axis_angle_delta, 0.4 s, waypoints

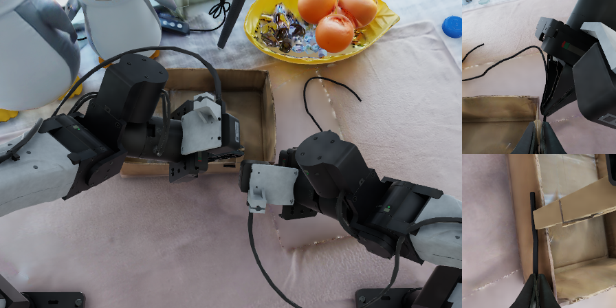R 215 -73 67, 49 49 -72, 85 -8 52, 3. L 223 -13 136, 6 -88 -47, -100 -3 -7, 6. Camera -2 25 709, 36 -6 -93, -1 -100 5

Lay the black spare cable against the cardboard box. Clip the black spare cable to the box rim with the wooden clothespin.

right position: 0.0 0.0 0.1; rotation: 0.84 -0.19 -0.50 0.7; gripper: 0.0
left position: 0.1 -0.1 -1.8; rotation: 0.70 0.72 0.00 2.0; gripper: 0.0
